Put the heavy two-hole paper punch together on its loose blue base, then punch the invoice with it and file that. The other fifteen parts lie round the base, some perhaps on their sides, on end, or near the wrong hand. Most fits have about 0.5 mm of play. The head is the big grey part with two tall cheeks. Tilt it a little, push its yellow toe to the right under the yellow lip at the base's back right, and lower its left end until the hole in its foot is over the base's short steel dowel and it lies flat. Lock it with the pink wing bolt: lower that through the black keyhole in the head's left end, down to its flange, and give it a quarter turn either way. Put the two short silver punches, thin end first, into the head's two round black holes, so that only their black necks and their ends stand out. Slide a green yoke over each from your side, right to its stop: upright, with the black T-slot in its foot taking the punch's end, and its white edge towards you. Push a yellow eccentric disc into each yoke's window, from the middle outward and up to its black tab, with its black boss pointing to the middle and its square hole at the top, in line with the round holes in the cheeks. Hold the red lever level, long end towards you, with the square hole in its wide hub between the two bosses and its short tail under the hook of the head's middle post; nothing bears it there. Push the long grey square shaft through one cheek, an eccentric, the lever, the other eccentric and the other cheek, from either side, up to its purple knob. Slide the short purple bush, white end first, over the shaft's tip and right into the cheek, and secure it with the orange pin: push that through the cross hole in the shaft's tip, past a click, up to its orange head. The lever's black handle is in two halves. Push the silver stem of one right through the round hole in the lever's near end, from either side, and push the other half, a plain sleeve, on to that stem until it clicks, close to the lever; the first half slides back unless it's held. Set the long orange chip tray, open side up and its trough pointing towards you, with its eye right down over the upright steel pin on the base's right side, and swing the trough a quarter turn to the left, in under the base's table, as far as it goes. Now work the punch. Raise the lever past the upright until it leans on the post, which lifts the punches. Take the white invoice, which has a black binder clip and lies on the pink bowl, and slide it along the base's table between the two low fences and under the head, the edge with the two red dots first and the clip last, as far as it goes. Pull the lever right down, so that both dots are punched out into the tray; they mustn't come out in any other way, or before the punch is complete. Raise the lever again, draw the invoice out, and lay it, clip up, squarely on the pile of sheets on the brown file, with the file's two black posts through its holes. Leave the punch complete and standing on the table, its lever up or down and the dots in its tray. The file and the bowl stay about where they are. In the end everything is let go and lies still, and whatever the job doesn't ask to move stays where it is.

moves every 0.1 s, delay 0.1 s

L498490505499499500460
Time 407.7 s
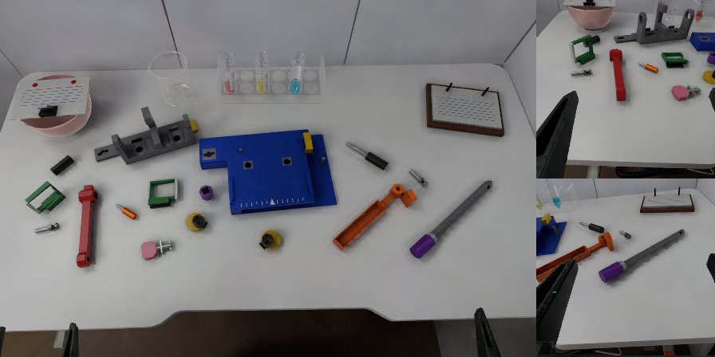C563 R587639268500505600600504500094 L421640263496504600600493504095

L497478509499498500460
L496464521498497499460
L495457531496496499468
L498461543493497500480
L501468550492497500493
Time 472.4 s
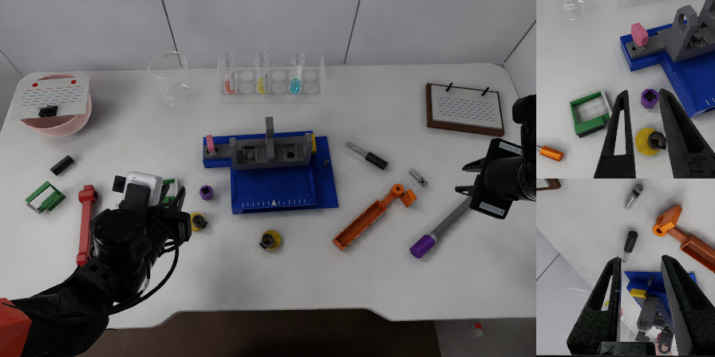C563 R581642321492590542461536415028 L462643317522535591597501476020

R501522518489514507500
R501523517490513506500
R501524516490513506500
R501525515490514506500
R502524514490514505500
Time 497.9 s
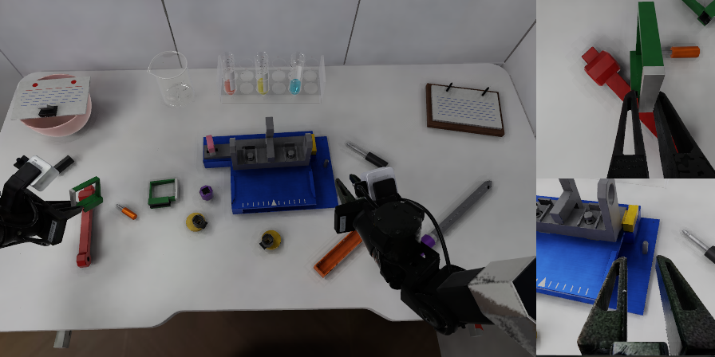C563 R534649324473534590596500529020 L416660317536575555585498448010

L545496510500499508491
L547494509502499507491
L548494508504498506491
L549494507504497506491
L549492504505497504491
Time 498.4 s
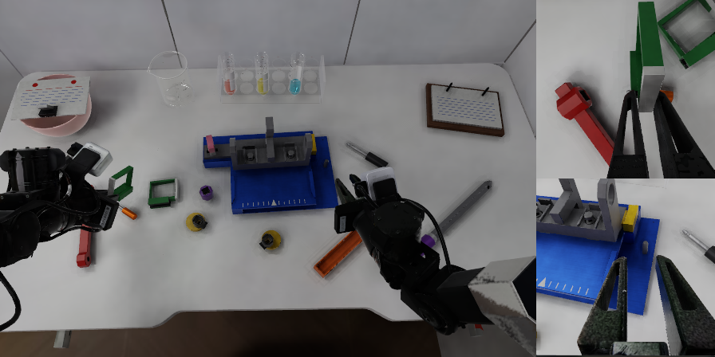C563 R534649324473534590596500529020 L432660321517580558591511459010

L550491503507498503491
L549490502507497503491
L549489499508497501491
L549488497509497500491
L548489496508497499491
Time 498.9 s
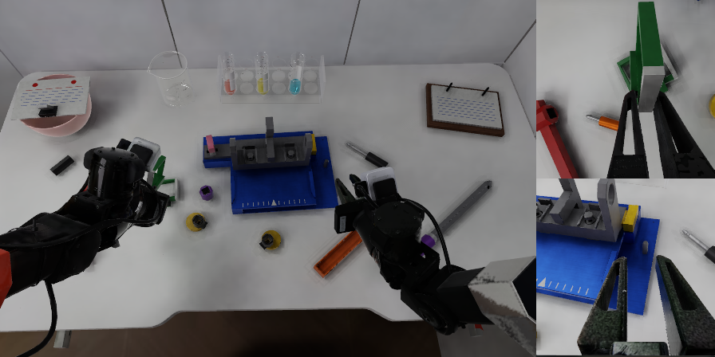C563 R534649324473534590596500529020 L449655323502572569594522474010

L549489494509497498491
L548490493510497497491
L545493492509498496491
L545495492510498495491
L545497492511497494491
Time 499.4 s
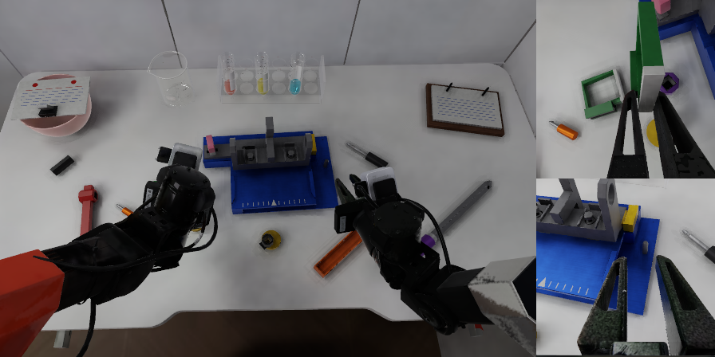C563 R534649324473534590596500529020 L467649322495558581597522490010

L538500492508498495491
L539506493508498494491
L541508495510496491491
L531510495506499494491
L527517497505500496491
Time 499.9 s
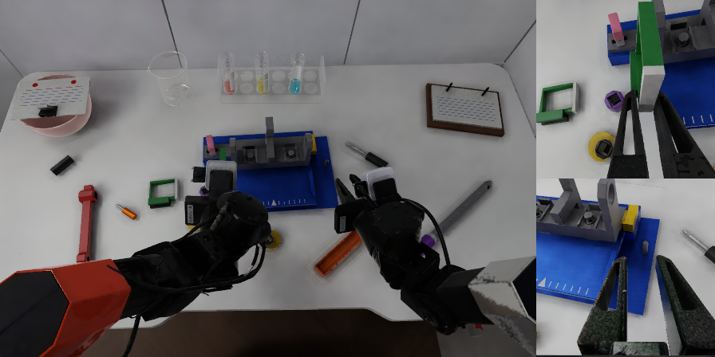C563 R534649324473534590596500529020 L483650321494544590599512501010

L523518501506497494491
L523520501506498494491
L516519500503500497491
L512516503502500498491
L509512506502499498491
